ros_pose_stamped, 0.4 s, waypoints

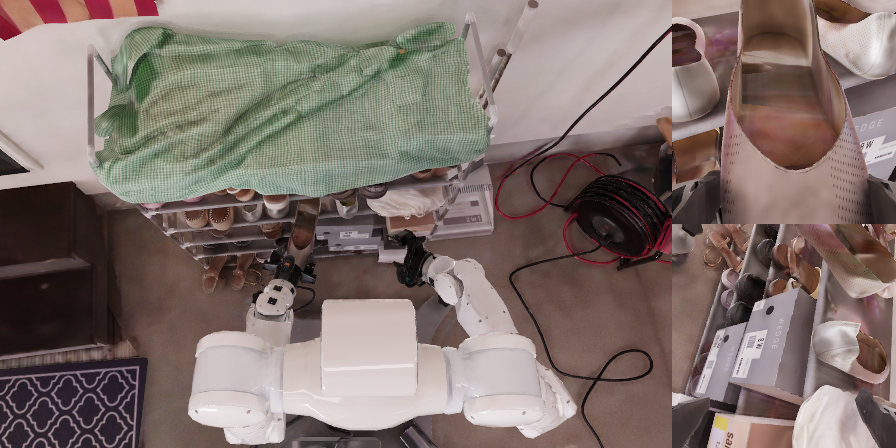R 361 -119 -34, 48 52 -70, 70 25 67, 86. L 376 144 -116, 81 -24 -54, -30 -96 -1, 70. Camera -39 48 1362, 32 0 -95, 0 -100 1
right_pose: {position: {x: 0.3612, y: -0.1193, z: -0.0337}, orientation: {x: 0.480, y: 0.788, z: 0.377, w: 0.076}}
right_gripper: {position: 0.0863}
left_pose: {position: {x: 0.3765, y: 0.1439, z: -0.1156}, orientation: {x: 0.868, y: -0.134, z: 0.474, w: 0.065}}
left_gripper: {position: 0.0699}

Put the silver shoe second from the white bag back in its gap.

right_pose: {position: {x: 0.3613, y: -0.1196, z: -0.0337}, orientation: {x: 0.480, y: 0.788, z: 0.377, w: 0.077}}
right_gripper: {position: 0.0872}
left_pose: {position: {x: 0.4673, y: 0.1160, z: -0.1247}, orientation: {x: 0.883, y: -0.064, z: 0.463, w: 0.032}}
left_gripper: {position: 0.0295}
